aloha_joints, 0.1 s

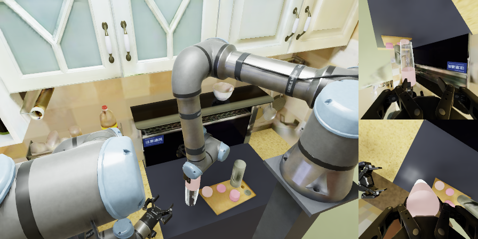R joints -60 -182 -100 11 94 -2, 442 -188 270, -4 5 -100, 51 -86 -7, 78. L joints -86 -215 -71 -78 -34 5, 404 -24 205, 61 -79 -4, 79 61 2, 87. Camera -214 114 1203, 75 -26 -61, -32 -95 0
[-1.495, -3.758, -1.239, -1.363, -0.590, 0.082, 1.00, -1.055, -3.173, -1.742, 0.189, 1.638, -0.032, 0.88]

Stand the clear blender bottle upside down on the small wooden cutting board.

[-1.481, -3.764, -1.246, -1.361, -0.578, 0.086, 1.00, -1.230, -3.201, -1.845, 0.292, 1.616, -0.023, 0.42]
